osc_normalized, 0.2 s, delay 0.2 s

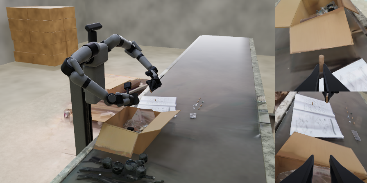R 358 -153 193, 12 91 -40, 93 3 36, 24. L 379 103 177, 5 -92 -39, -94 9 -34, 6. Camera 903 -1660 839, -32 89 -34, 94 34 0

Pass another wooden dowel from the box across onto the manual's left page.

[-0.003, -0.069, -0.029, -0.084, 0.042, -0.015, 0.45, -0.001, 0.112, -0.028, 0.118, 0.026, 0.048, 1.00]
